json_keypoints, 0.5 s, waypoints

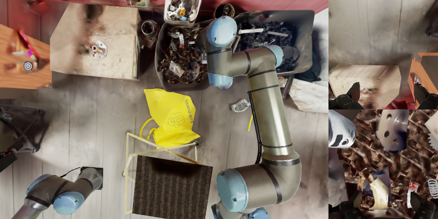R 828 -113 153, 24 3 -97, -17 99 -1, 82. L 376 534 427, 45 1 -89, -1 100 1, 88. Camera 563 20 862, -10 1 -100, 7 -100 -2
{"right": {"points": [798.7, -116.7, 269.9, 836.1, -162.9, 153.9, 819.0, -62.6, 153.1]}, "left": {"points": [321.1, 532.5, 533.9, 374.9, 587.8, 427.4, 376.3, 480.3, 426.6]}}

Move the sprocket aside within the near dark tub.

{"right": {"points": [724.4, -66.5, 266.9, 780.1, -84.8, 150.4, 711.2, -9.2, 150.4]}}
